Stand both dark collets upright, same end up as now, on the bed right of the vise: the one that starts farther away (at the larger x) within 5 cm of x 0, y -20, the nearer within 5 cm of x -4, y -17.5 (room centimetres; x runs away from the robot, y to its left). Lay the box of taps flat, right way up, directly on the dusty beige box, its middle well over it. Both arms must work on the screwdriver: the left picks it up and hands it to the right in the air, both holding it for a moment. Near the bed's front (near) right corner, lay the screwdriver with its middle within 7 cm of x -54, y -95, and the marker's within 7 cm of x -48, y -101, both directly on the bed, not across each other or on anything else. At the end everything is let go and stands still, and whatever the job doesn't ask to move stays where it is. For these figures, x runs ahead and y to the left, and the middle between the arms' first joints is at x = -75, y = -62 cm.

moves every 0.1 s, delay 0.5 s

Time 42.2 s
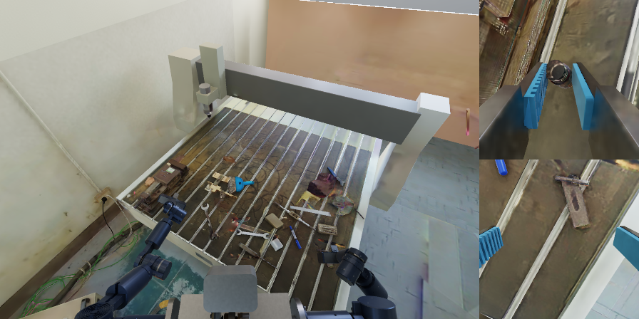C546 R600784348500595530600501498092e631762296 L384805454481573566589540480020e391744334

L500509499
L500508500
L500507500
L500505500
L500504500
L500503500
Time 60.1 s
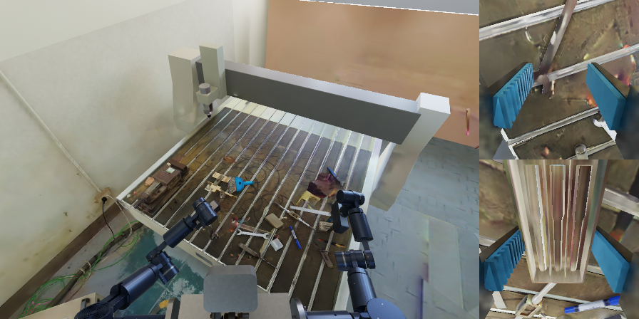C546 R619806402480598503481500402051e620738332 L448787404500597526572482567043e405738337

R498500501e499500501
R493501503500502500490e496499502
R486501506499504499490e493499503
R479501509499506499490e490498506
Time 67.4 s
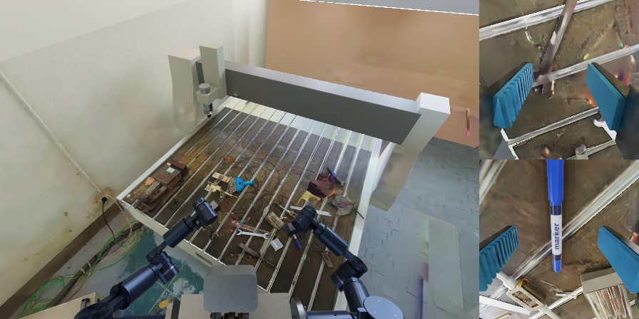C546 R570806390498599510403500476047e612747328 L448787404500597526572482567043e405738337

R500514500
R500514500
R500508500
R500504500
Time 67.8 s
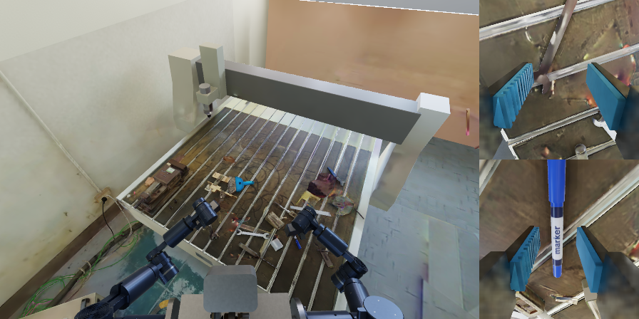C546 R570809390497599510403500475030e612748327 L448787404500597526572482567043e405738337

R500505500
R500504500
R500503500
R500502500500500500471
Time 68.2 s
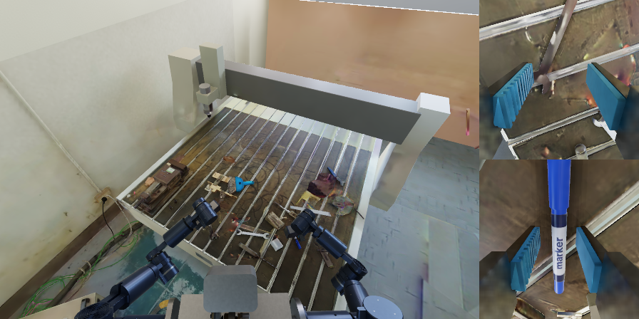C546 R571814390498599510403500476030e611749326 L448787404500597526572482567043e405738337

R500500500500500500471
R500500500500500500489
R500500500500500500490
R500500500500500500490
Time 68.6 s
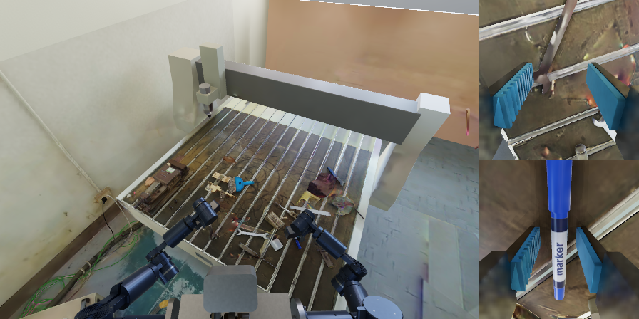C546 R571816390498599510403500476030e611750326 L448787404500597526572482567043e405738337

hold
R500494500
R500488500
R500486500
R500486500
R500486500
R500487500
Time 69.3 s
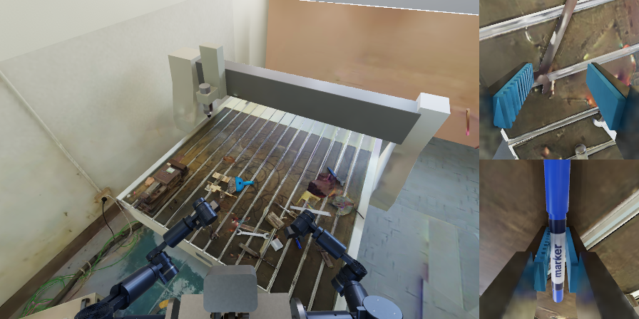C546 R571816390498600509403500475011e611750326 L448787404500597526572482567043e405738337

R500487500
R500487500
R500493501
hold
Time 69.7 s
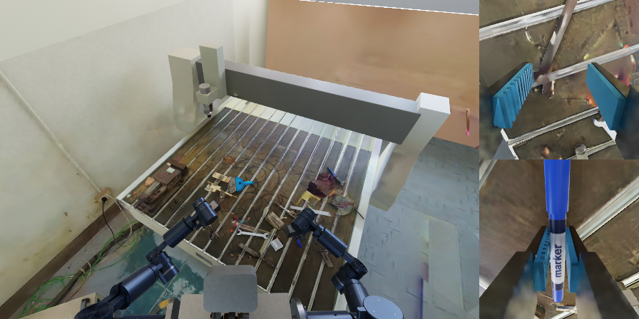C546 R571811390498600510403501475011e612748327 L448787404500597526572482567043e405738337

hold
hold
R502500499500499500490e503500499
R506499496501496500490e510500496
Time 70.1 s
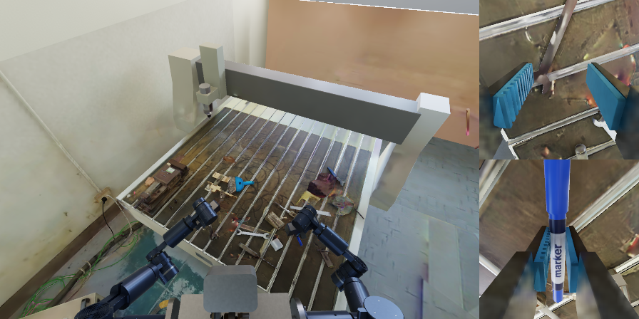C546 R570805390498600510403501475011e612747328 L448787404500597526572482567043e405738337

R510499491502492500490e519501491
R514499485503489500490e527501486
R518499479503487499490e534499482
R519499471503484499490e538497478
R519500463502482499490e540495474
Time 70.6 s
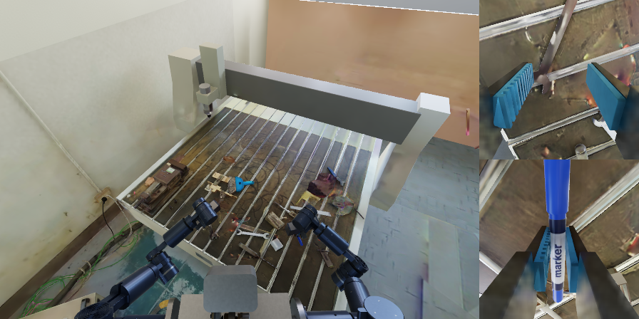C546 R572804390497599511404500473011e615746327 L448787404500597526572482567043e405738337

R518501455500481498490e540492472
R516500448499481498490e538489470
R514500444498481499490e536487469
R512500443497482499490e532486470
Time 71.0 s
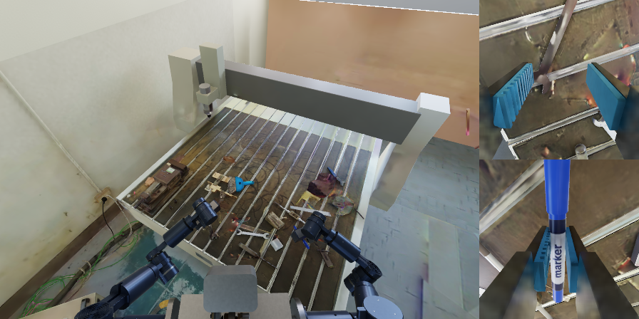C546 R578803381495599515412503453011e628745320 L448787404500597526572482567043e405738337

R510499445497484499490e526486473
R508498452497486500490e521486477
R506498464497490500490e515489483
R503499479498495500490e508494491
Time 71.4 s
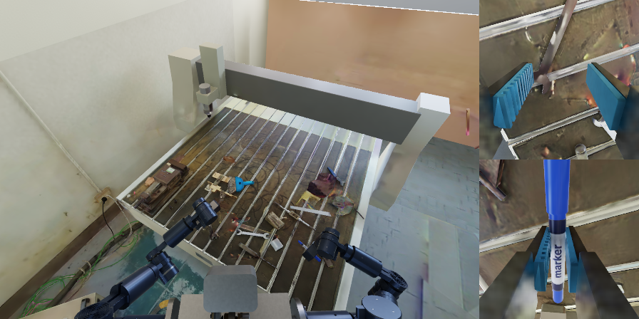C546 R584803362493599513427504431011e642742310 L448787404500597526572482567043e405738337

R501500492e503497497
hold
hold
hold
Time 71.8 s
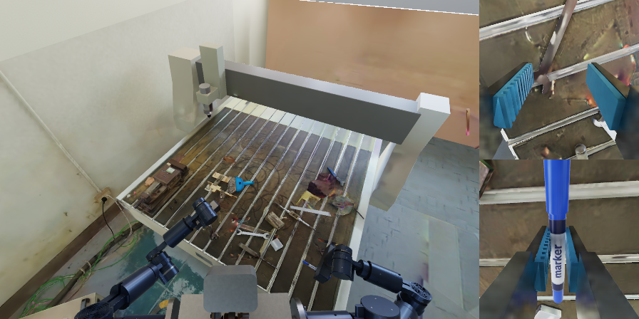C546 R588803338492599506447501415011e653737300 L448787404500597526572482567043e405738337

hold
R500506500
R500512500
R501514500
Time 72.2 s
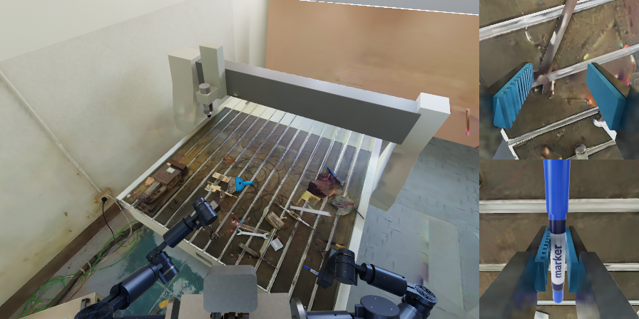C546 R588803336491599505448500414011e655736297 L448787404500597526572482567043e405738337

R500514500
R500513500
R500513500
R500514500
R500512499
R500508499
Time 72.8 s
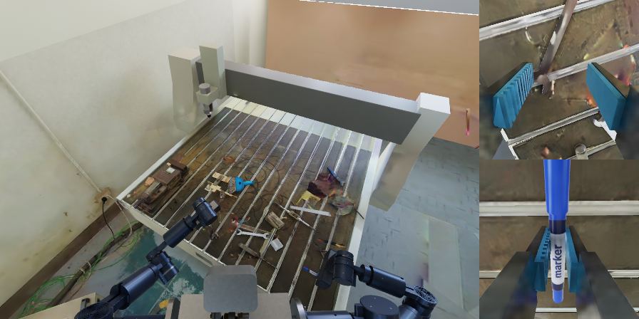C546 R588807336491599505448500414011e655736296 L448787404500597526572482567043e405738337

R500506500
R500504500e497506497
R500503500e497506497
R500501500500500500520
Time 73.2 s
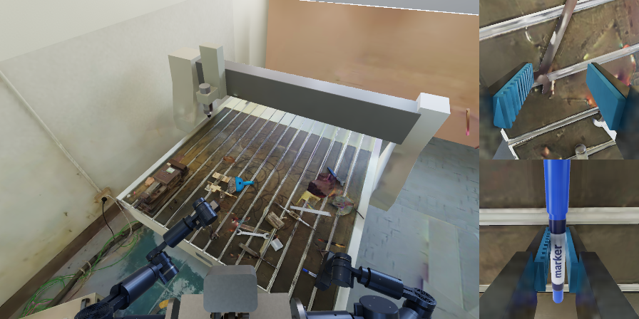C546 R588813336491599505448500414011e654738295 L448787404500597526572482567043e405738337

R500500500500500500520
R500500500500500500510
hold
hold
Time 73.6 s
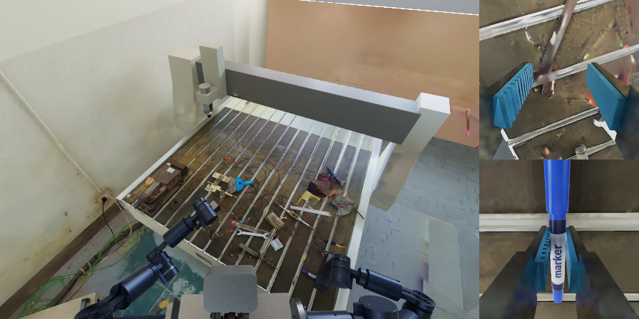C546 R588816335491599505449500414011e654739294 L448787404500597526572482567043e405738337

hold
R500494500
R500488500
R500486501
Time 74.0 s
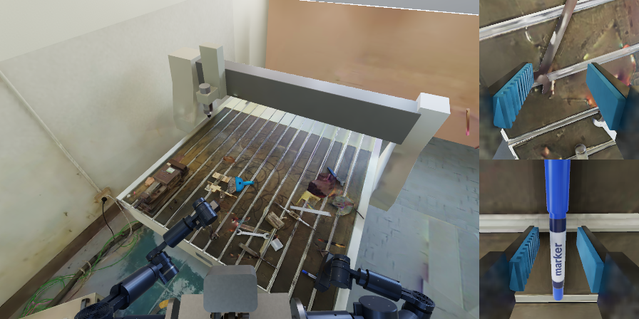C546 R588816335491599505448500414031e653740294 L448787404500597526572482567043e405738337

R500488501
R500489500500500500513
R500487500500500500513
R500486500
R500486500
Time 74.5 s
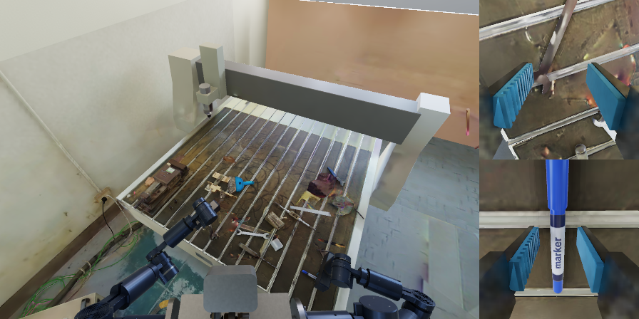C546 R588813335491600505449500414031e654739294 L448787404500597526572482567043e405738337

R501489500
R500495500e498504501
Re497505500
hold
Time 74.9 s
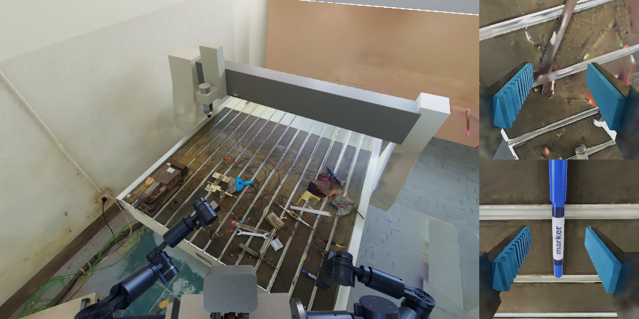C546 R588807335491600505449500414044e654738296 L448787404500597526572482567043e405738337

hold
hold
L515508494498499497500e506502498
L551524478493496490500e521504492
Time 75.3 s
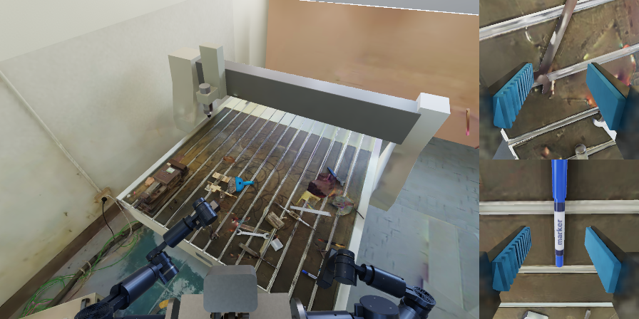C546 R588804335491599505448500414044e654738297 L448787404500597526572482567043e405738337

L587537457487493483500e536506485
L603537442483491480500e542506481
L593528441483491483500e539503481
L561515459489494489500e525500487
L523504484496498496500e509500495
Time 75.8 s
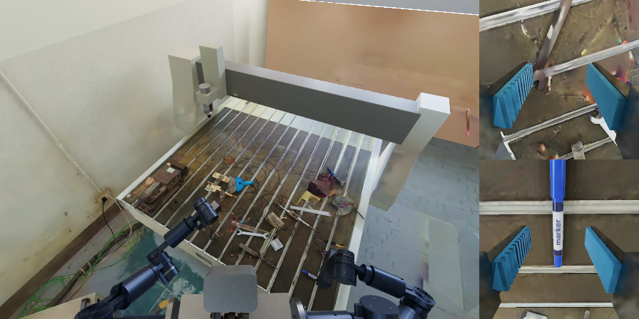C546 R588804335491599505448500414044e654738296 L457791400506597522568480570043e410739335

L504501497
hold
hold
hold
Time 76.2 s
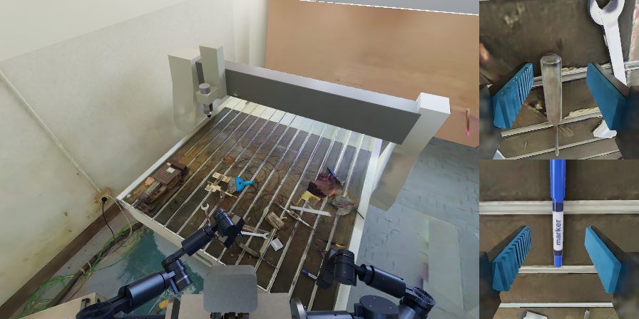C546 R588804335491599505448500414044e654738296 L495804378528596503554481582043e423740330

L498505501
L496511501
L497508501
L499509500e492498506
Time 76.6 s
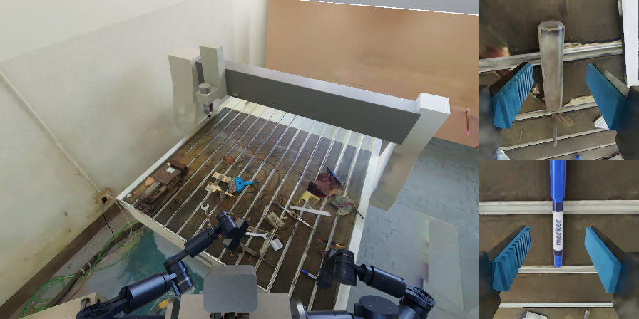C546 R588804335491599505449500414044e654738296 L496805378529596502554482582043e425740329

L500512500e492497507
L499513501
L500509500
L500506500
L500506500
